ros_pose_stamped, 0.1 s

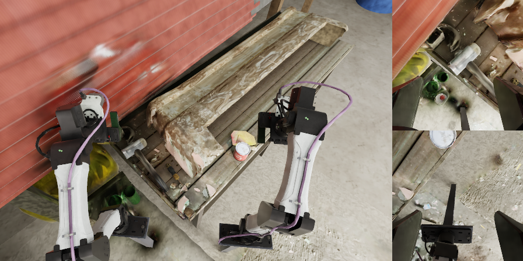R 272 -291 320, 47 2 -88, 3 -100 -1, 87. L 273 297 312, 82 1 -57, 3 -100 2, 87. Camera -126 -36 965, 54 2 -84, 7 -100 3
right_pose: {position: {x: 0.2716, y: -0.2911, z: 0.3204}, orientation: {x: -0.970, y: -0.012, z: -0.243, w: 0.006}}
right_gripper: {position: 0.0870}
left_pose: {position: {x: 0.2726, y: 0.2973, z: 0.3115}, orientation: {x: 0.885, y: 0.015, z: 0.464, w: 0.001}}
left_gripper: {position: 0.0870}

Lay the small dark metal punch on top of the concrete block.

right_pose: {position: {x: 0.2676, y: -0.2799, z: 0.3171}, orientation: {x: -0.968, y: -0.021, z: -0.248, w: 0.009}}
right_gripper: {position: 0.0473}
